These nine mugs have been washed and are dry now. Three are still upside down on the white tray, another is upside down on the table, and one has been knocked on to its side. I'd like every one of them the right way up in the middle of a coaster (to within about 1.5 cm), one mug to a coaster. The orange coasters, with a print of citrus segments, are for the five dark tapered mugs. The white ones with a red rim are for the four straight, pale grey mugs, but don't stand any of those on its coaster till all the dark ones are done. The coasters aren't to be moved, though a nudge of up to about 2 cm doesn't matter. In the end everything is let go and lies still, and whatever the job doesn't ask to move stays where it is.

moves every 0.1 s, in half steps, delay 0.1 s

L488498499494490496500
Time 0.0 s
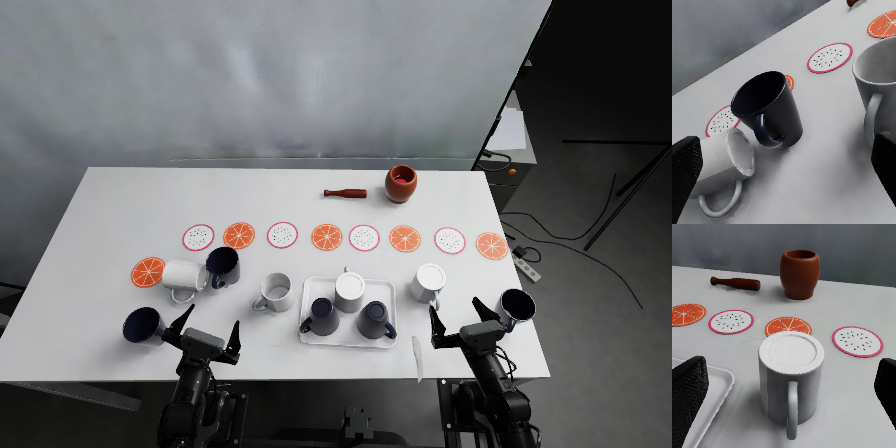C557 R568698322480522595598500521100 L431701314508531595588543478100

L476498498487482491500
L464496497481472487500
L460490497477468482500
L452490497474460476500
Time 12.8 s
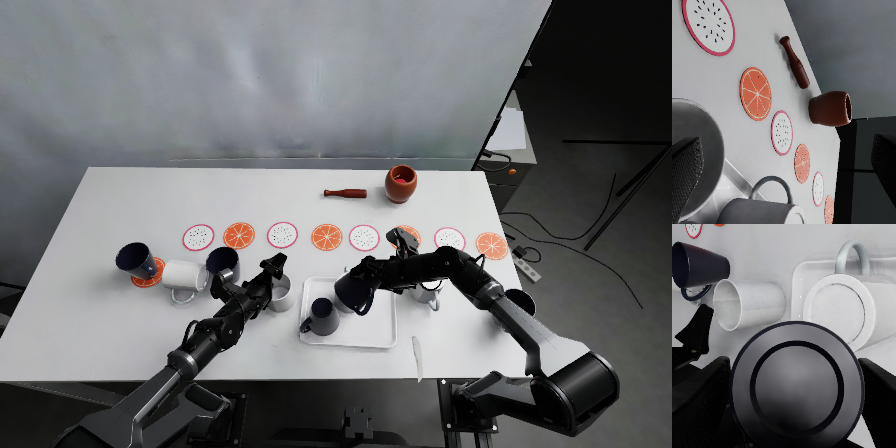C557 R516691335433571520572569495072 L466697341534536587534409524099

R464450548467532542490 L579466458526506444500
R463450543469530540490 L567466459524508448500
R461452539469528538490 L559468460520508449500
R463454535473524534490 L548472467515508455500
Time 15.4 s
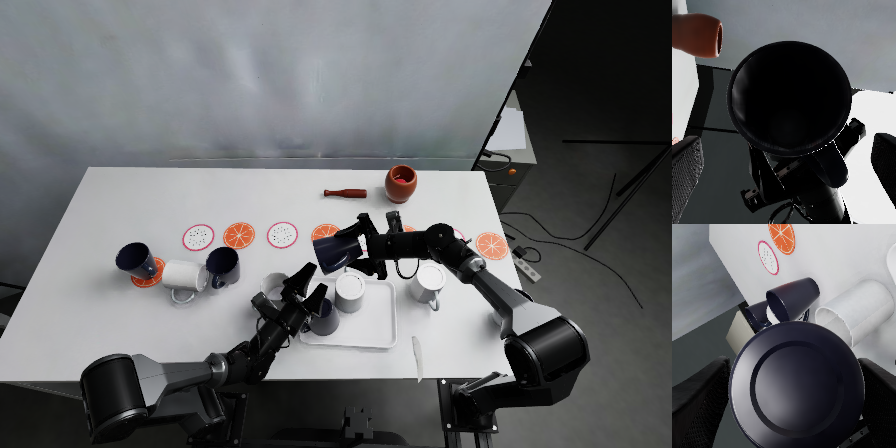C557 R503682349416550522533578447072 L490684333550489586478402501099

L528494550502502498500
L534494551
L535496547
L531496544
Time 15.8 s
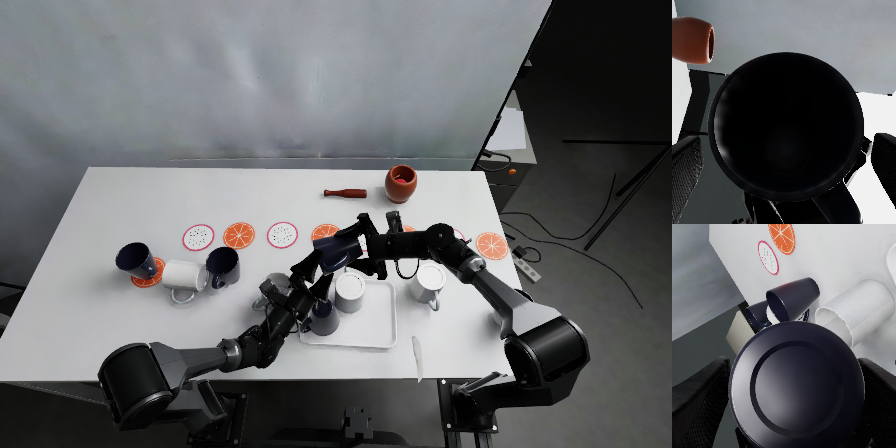C557 R503682349416550522533578447072 L494683341549487586478403498099

L524500534
L518502525
L511506513
L508506505
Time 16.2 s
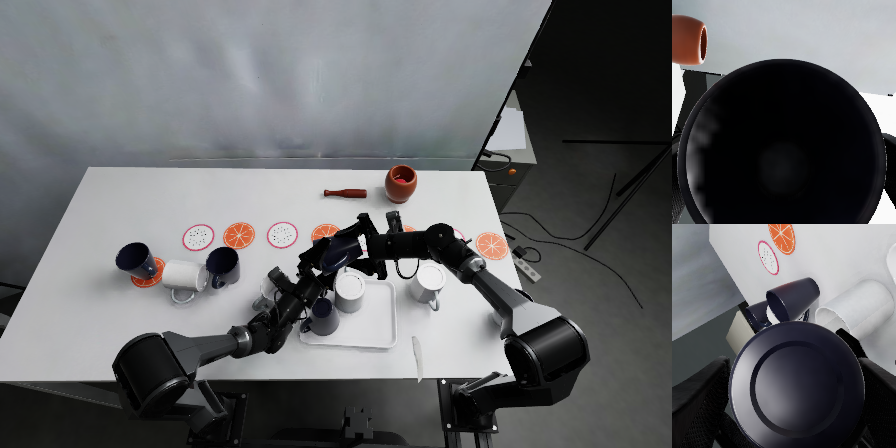C557 R503682349416550522533578447072 L498682347550487586477403498099

L504508500
L502506498
L502506498
L502506498
L502504498
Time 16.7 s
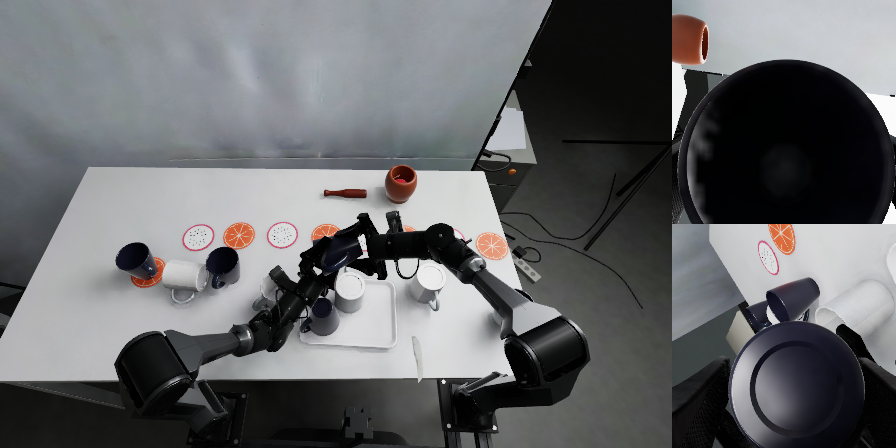C557 R503682349416550522533578447072 L498682347550487586478403499099

hold
hold
hold
hold
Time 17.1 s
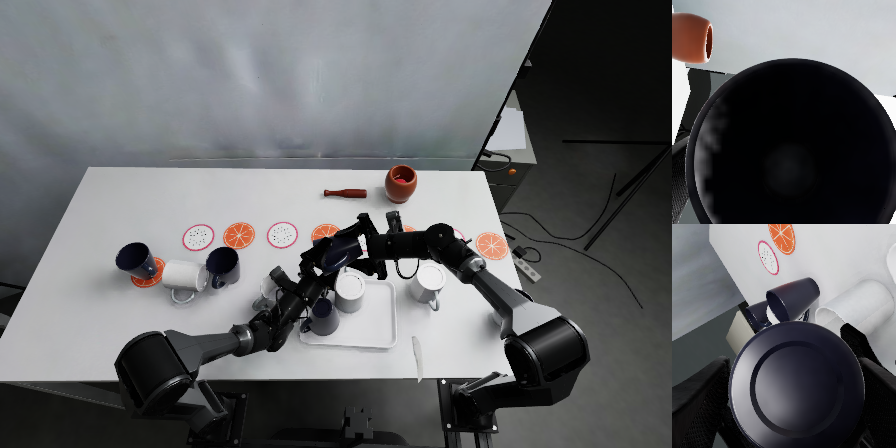C557 R503682349416550522533578447072 L498683347550489586478403500099

L500498500500500500460
L500498500500500500460
L500498500500500498460
L500500500500500500460
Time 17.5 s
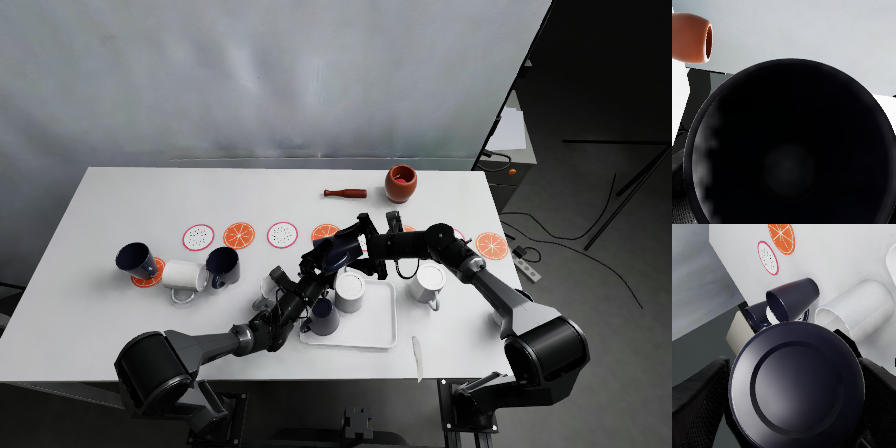C557 R504682349416550522533578447072 L498683347550488586478403500083

L498500500500500500460
L500500500500500500460
hold
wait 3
R500500500500500500528
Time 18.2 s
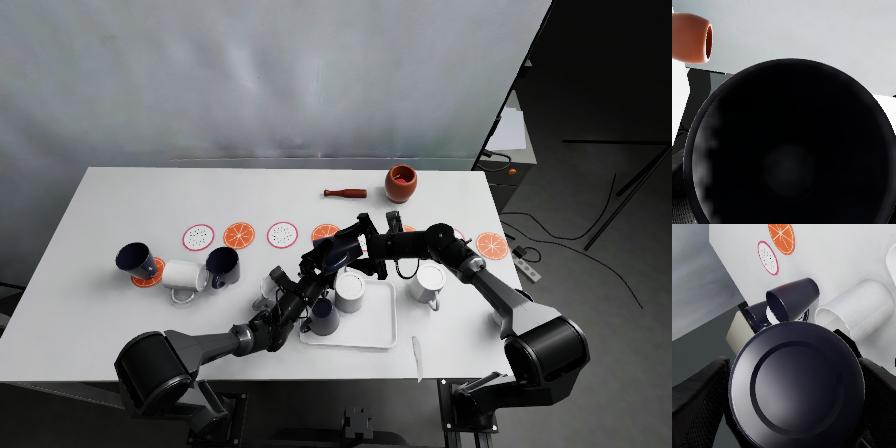C557 R504682349416550522533578447072 L498683347550488586478403500083

R500500500500500500528
R500500500500500500522
R502512498 L498490500
R502514498 L498488500504498496490
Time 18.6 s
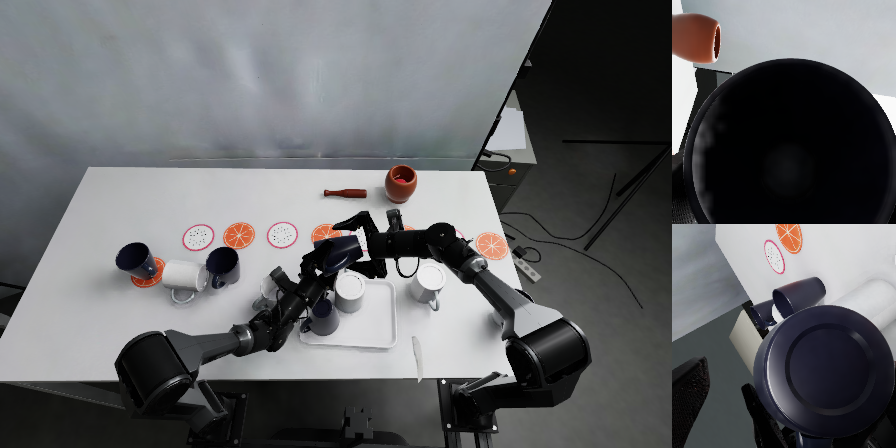C557 R503680349416549523532580448098 L499684347551491586479402502083

R500514498 L498490500
R500512498 L496490502
R514504495 L498490502
R529498492 L498494500
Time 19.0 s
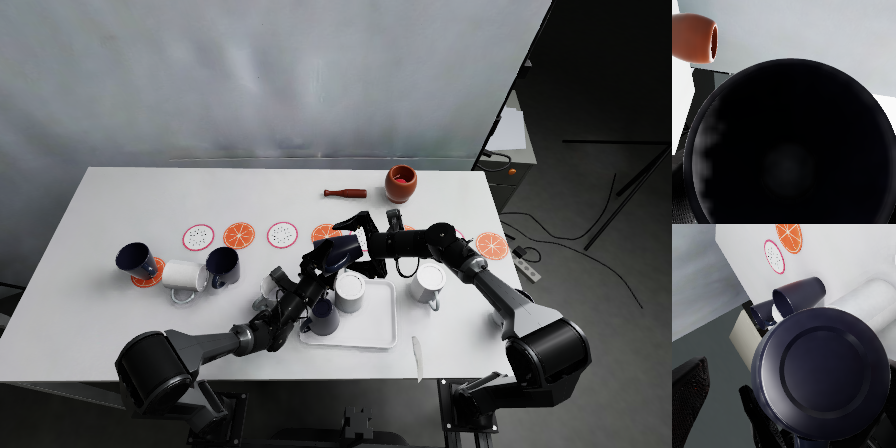C557 R503680349416549523532579448098 L498683347550490586478402501083

R541488487 L498496500
R549482486
R555478484 L479512517499496510490
R561478482 L457524535499490518490
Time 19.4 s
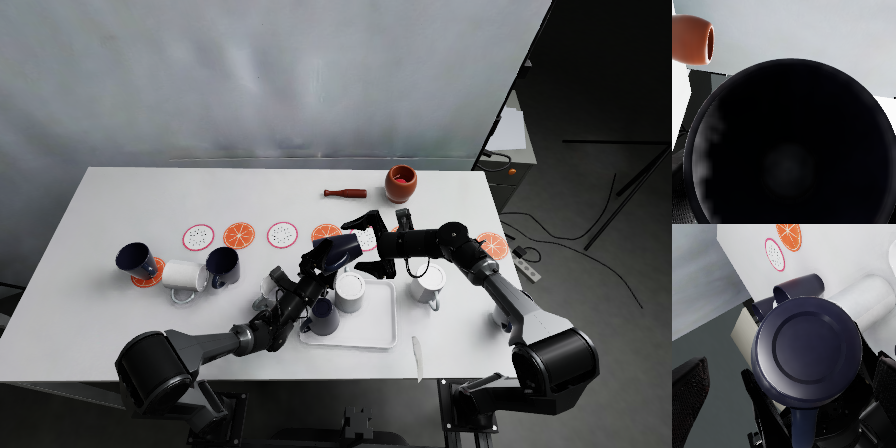C557 R509677348415548523531579448098 L498683348550489586478402500083

R572492481503502488500 L438542552496486532490
R580506480505502482500 L432554555493486542490
R592526479506504472500 L442554560494492552490
R602538477506506466500 L453548565496496560490
